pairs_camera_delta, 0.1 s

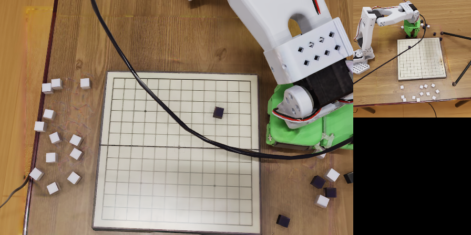R 116 23 406, 5 24 97, 14 -96 23, 9. Camera 417, -4 -24 -97

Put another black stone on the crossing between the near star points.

position x=-7 y=-7 z=-19 rotation rx=+1.6 ry=-0.8 rz=+0.1 grip=-9
